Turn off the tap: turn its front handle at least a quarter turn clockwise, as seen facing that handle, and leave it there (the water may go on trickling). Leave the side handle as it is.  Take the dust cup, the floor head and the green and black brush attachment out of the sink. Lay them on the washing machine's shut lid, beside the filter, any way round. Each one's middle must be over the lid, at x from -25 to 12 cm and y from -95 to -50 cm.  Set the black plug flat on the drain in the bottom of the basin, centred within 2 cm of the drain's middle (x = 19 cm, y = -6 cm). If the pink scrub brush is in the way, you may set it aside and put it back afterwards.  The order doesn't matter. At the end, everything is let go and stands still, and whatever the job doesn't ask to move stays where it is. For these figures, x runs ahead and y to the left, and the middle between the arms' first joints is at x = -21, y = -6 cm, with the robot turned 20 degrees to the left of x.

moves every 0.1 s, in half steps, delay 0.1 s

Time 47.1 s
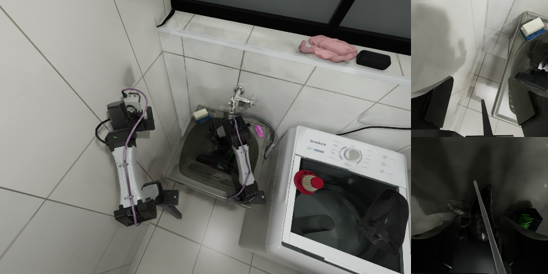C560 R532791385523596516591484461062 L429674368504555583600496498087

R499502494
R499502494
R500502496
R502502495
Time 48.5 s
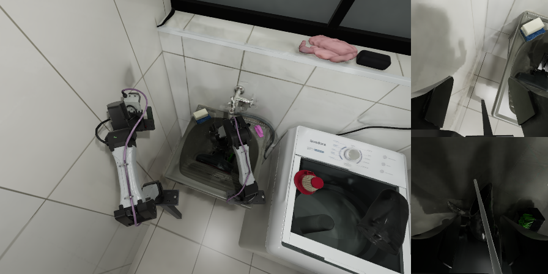C560 R532791384522597515591486461062 L429674368504555583600496498087

R500500500499500498460
R500500500499500498460
R497500499500500500464
R497500499500500500464
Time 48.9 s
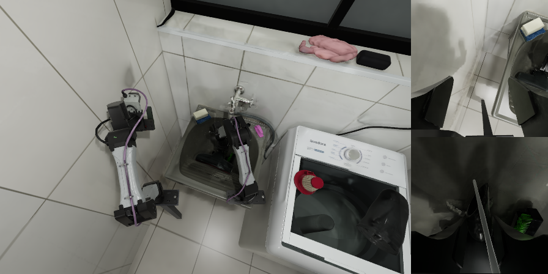C560 R532791384522596515591485461037 L429674368504555583600496498087

R499500498500500500464
R498490501502500499490
R497480504503498496490
R496460506508498494490
R496440511512498492490
R492418511515498490490
R486402509517496489490
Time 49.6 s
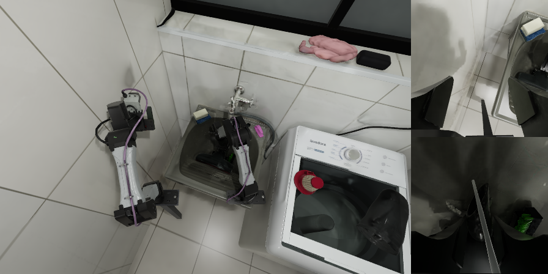C560 R533790385524596516590484461037 L429674368504555583600496498087

R474370502522496487490
R464348491528496484490
R453338472531498482490
R448340457531500482490
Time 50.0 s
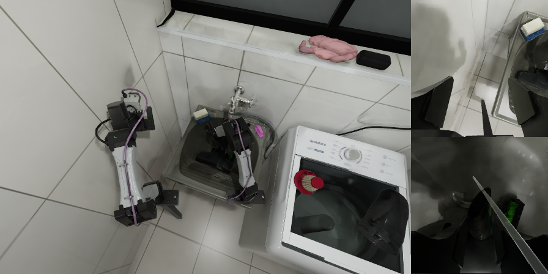C560 R531775386532590529590479462037 L429674368504555583600496498087

R444356440531502485490
R443368430530504488490
R446374422528508493490
R450376415527510496490
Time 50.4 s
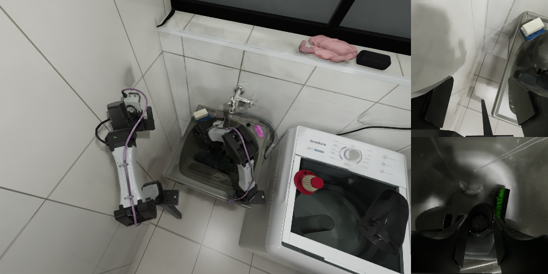C560 R522755379541580544590474464038 L429674368504555583600496498087

R477370420525512497490
R497360426522514500490
R536354447519516502490
R568346467518516500490
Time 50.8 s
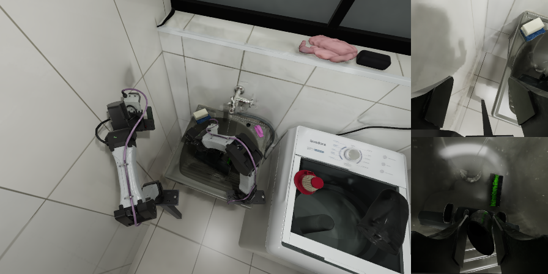C560 R517741367543576549589475461038 L429674368504555583600496498087

R564374485516512497490
R574378488514510493490
R582378491514510493490
R569394495514506493490
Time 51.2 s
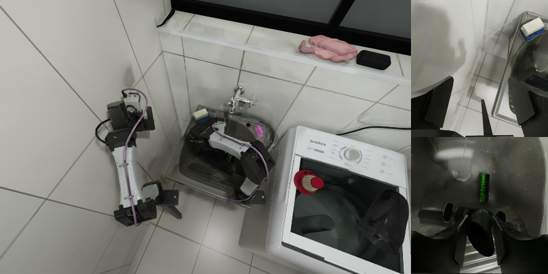C560 R524728363545575548587476456037 L429674368504555583600496498087

R549408500515502495490
R527434505514500493490
R519448506513500494490
R515450508513498496490
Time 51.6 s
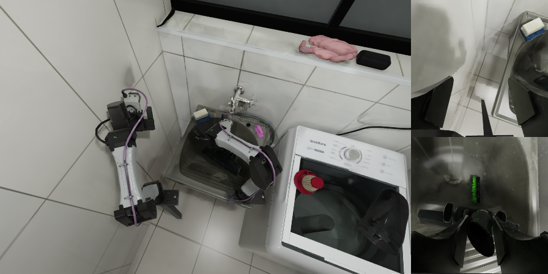C560 R530722361547575547585476454037 L429674368504555583600496498087

R514450511514498497490
R512454510514498497490
R511464508513500498490
R507480505507500496490
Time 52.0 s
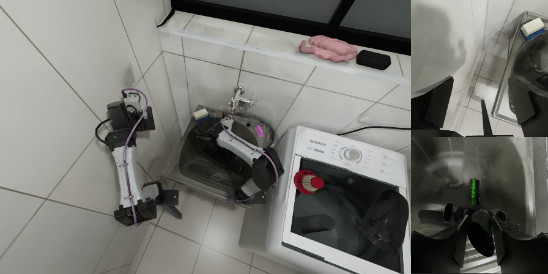C560 R531717362547573550586478453037 L429674368504555583600496498087

R504496503
hold
hold
R496504502
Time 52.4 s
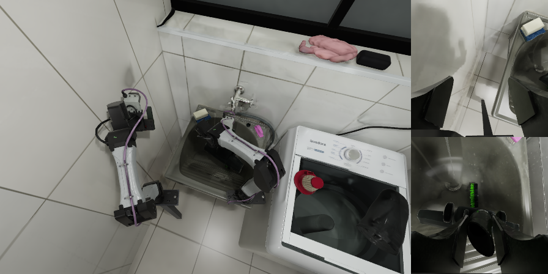C560 R532715363548571552585477453037 L429674368504555583600496498087

R496504502
R496504502
R498504501
R498504501
R498504501
R498504501
R498502501
R510494497504506503490
R519484493506512504490
R539468483512520507490
R560450473516528510490
R577438467520532510490
R584436463522532509490
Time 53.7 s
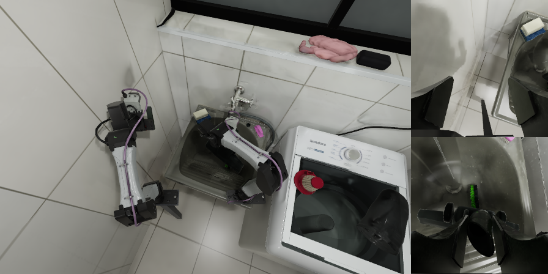C560 R536711362549570552582484445037 L429674368504555583600496498087

R584442461521532506490
R584448461521532506490
R582454462518532505490
R582454462518532505490
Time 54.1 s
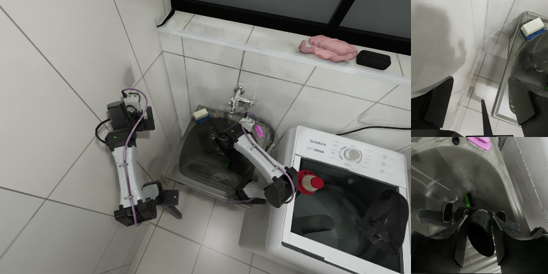C560 R548702357554567551573494431037 L429674368504555583600496498087

R579456461517532503490
R576456460519532502490
R576454460519532502490
R575452461520532504490
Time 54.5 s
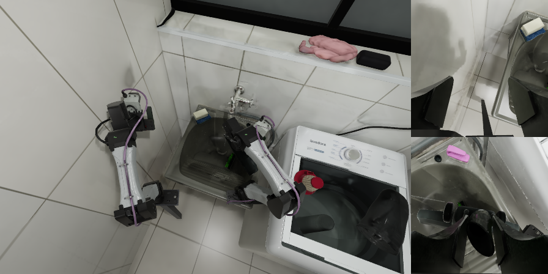C560 R561696351561565546561499420037 L429674368504555583600496498087

R574452460519532502490
R569452460518530500490
R566454457514530497490
R565454455514530497490
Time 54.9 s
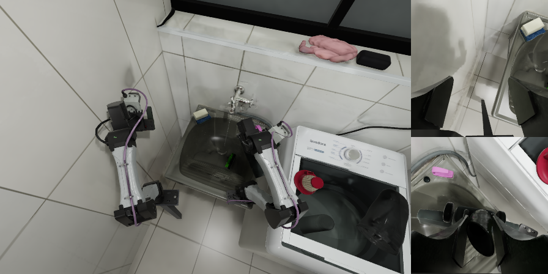C560 R575690343569563537543505410037 L429674368504555583600496498087

R562452454514530497490
R559452453514530497490
R554450451512530497490
R551450453512530497490
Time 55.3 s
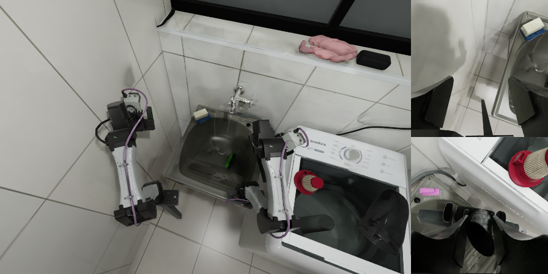C560 R586683333576560525525508403037 L429674368504555583600496498087

R546450453512532497490
R544450454514532497490
R539448457514530497490
R538448459516530497490
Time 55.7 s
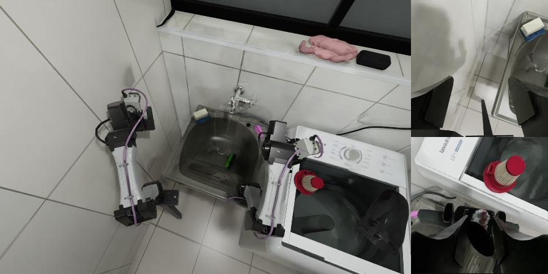C560 R594677323581558509506508400037 L429674368504555583600496498087

R538444464519530493490
R540442467520530490490
R542436473522530487490
R547434477523530484490
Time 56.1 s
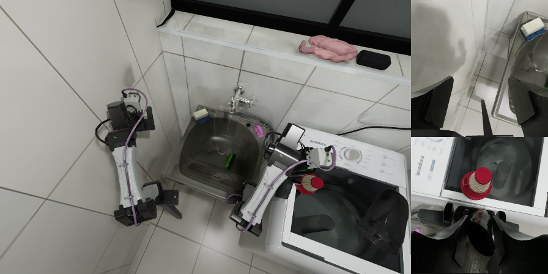C560 R599671309581557489482507402037 L429674368504555583600496498087

R553432481523530482490
R561434484521528479490
R566434481522528476490
R572434478520528472490
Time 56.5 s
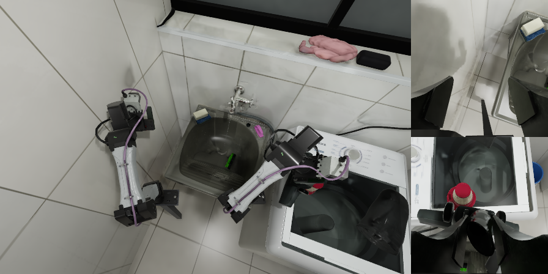C560 R602665297577556470459507409037 L429674368504555583600496498087

R576436474519528471490
R582438471518528469490
R588450466516526470490
R592456462514526469490
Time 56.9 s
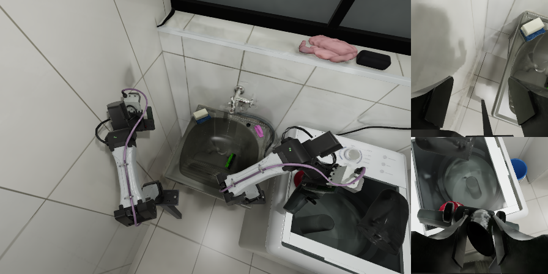C560 R607662286568555452439507421037 L429674368504555583600496498087

R593472463515522471490
R596484464513518471490
R596504469513514476490
R592520470511512481490
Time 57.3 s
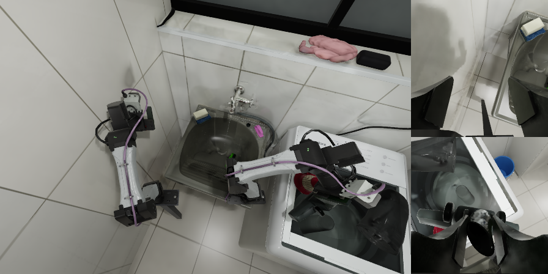C560 R614664276556557440425505434037 L429674368504555583600496498087

R591536478512508488490
R589544481513506489490
R583550484512502492490
R578554486511500495490
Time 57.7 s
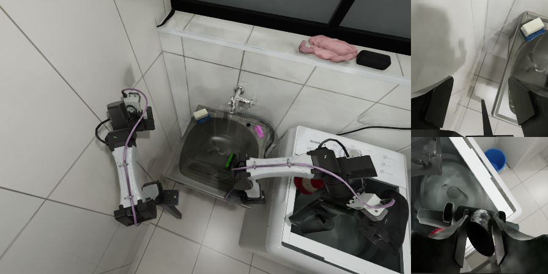C560 R620674270545563436419499442037 L429674368504555583600496498087

R572560487512498497490
R569564486512496501490
R567566483515494499490
R567566478518492500490
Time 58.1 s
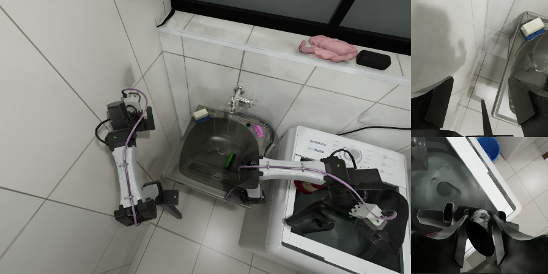C560 R623686266534570437417491445037 L429674368504555583600496498087

R571564472524490495490
R575560470529488490490
R579556466535486490490
R583554464537484489490
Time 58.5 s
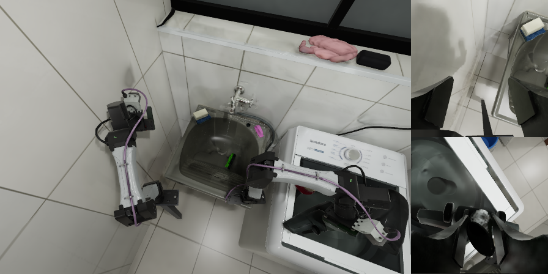C560 R626696260527578444416490446037 L429674368504555583600496498087

R585558465542480491490
R588560466545480491490
R584564472547480492490
R581570478550482493490
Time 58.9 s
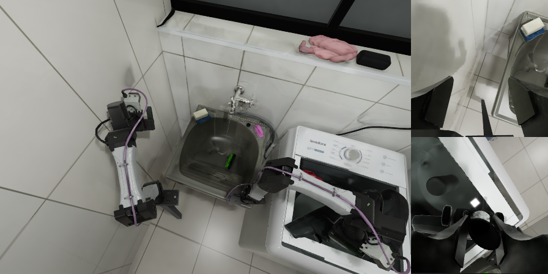C560 R631704250523587457417495445037 L429674368504555583600496498087

R573576486552484492490
R566578494552486492490
R556560510544488490490
R552556519541490489490
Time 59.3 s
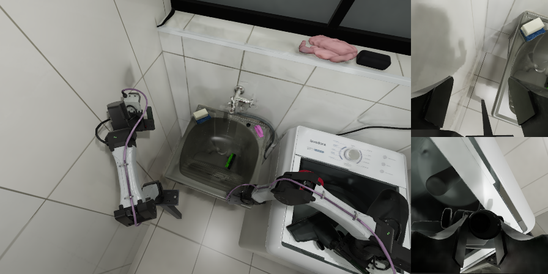C560 R636713242519594473418500443037 L429674368504555583600496498087

R548550526539492490490
R546552526540492491490
R541542529537494489490
R537538531534494488490
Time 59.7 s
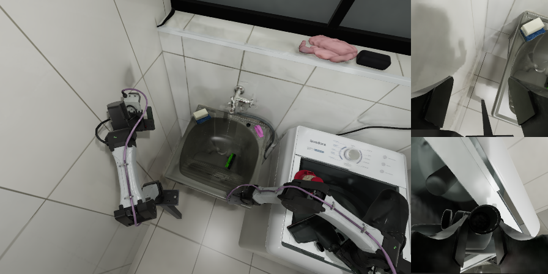C560 R638719240518597482419504442037 L429674368504555583600496498087

R535534534532496489490
R535536534533496490490
R534536533533496490490
R534534533533496490490
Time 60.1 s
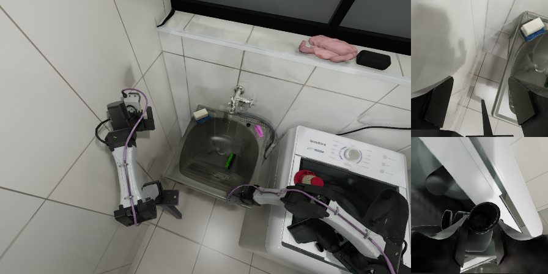C560 R639722240517598487419506441037 L429674368504555583600496498087

R532534533533498490490
R532530533531498490490
R530524534528498489490
R530518534525498488490
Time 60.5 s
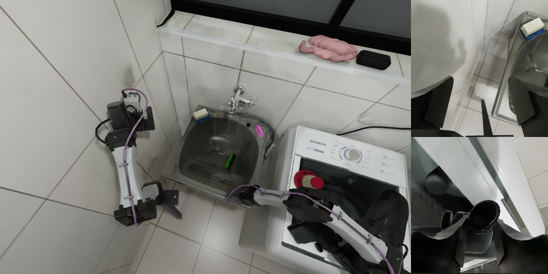C560 R640725239516598491419508442037 L429674368504555583600496498087

R530516534525498488490
R530516534525498488490
R530516534524498486490
R527512533522498487490
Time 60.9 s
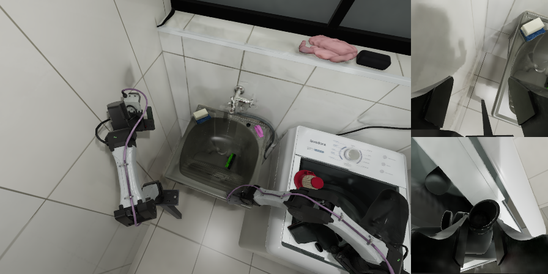C560 R640726239516599493419509441037 L429674368504555583600496498087

R525506532521500488490
R521502530519500489490
R521500530519500489490
R521500530517500489490
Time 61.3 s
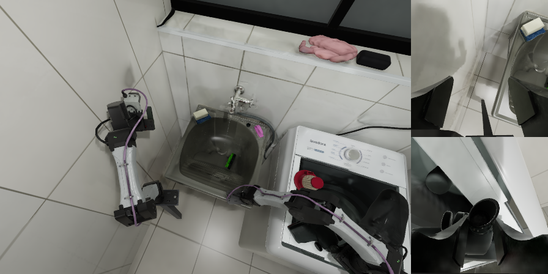C560 R641727240516599495420510441037 L429674368504555583600496498087

R521500530517500489490
R517502525515500490490
R513502522512500492490
R509504518509498496490
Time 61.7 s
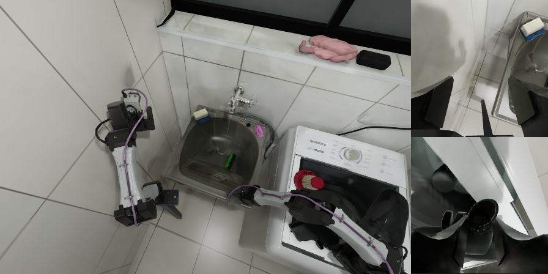C560 R643727242519598499420515442037 L429674368504555583600496498087

R503504512
R501504506
R498504505
R498504505
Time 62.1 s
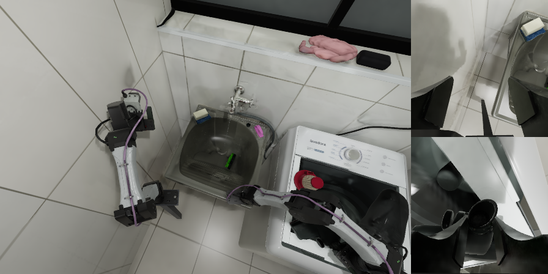C560 R644726243521598502420518443037 L429674368504555583600496498087

R498504505
R498504505
R497506504
R497504504
R497504504
R497504504
R499504503
R499504503501500502527
R499504503501500502527
R498504501499500503525
R485500478487500506500
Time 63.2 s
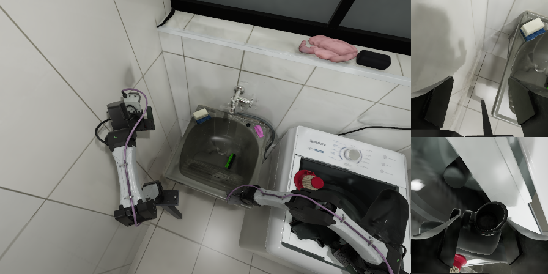C560 R646727247524597508421524444062 L429674368504555583600496498087

R483494470485502505500
R483494470485502505500
R485492469485500505500
R481478469485502505500
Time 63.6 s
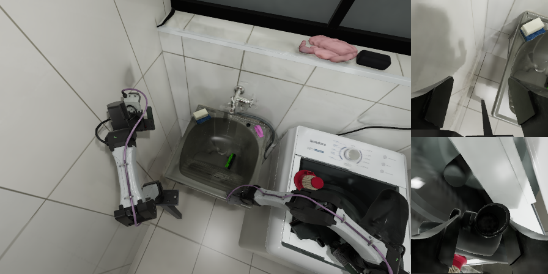C560 R646728247523597508421524444063 L429674368504555583600496498087

R481464474487500504500
R475438477488500503500
R470414479488500503500
R457398494488496499500
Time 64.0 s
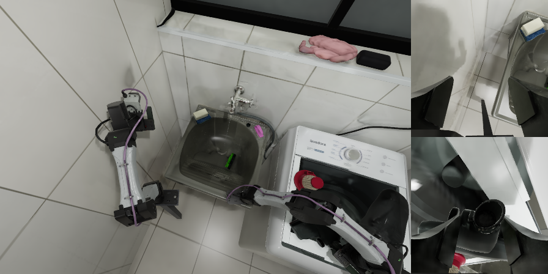C560 R645724245523597505421521443063 L429674368504555583600496498087

R444394512488490497500
R427404533487482495500
R421414543483476493500
R415442555485470496500
